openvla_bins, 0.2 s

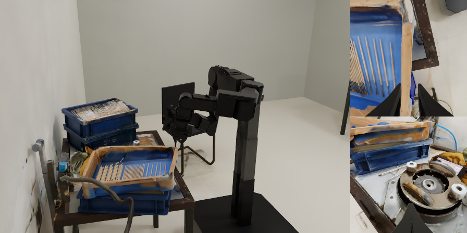R -67 71 2049, -52 53 -68, -85 -19 50, 0. L 15 132 1622, -14 88 46, 99 15 0, 20. Base. Camera 942, 0 -94 -34

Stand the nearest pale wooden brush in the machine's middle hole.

128 128 128 128 128 128 0 128 128 128 128 128 128 51 135 125 128
